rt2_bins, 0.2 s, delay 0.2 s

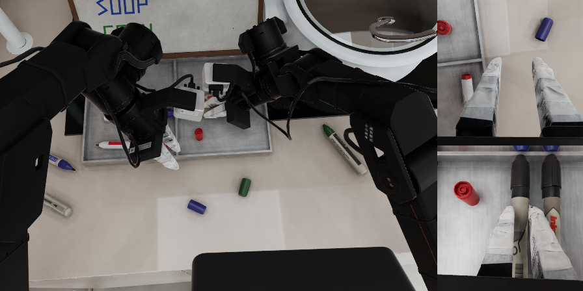R 418 49 27, 1 75 -66, 100 -1 0, 16. L 305 106 95, -26 -44 -86, -96 4 27, 30. Camera 99 39 684, 35 -1 -94, -3 -100 0

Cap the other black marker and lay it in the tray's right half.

0 128 128 128 129 127 128 176 128 128 128 128 128 128 177
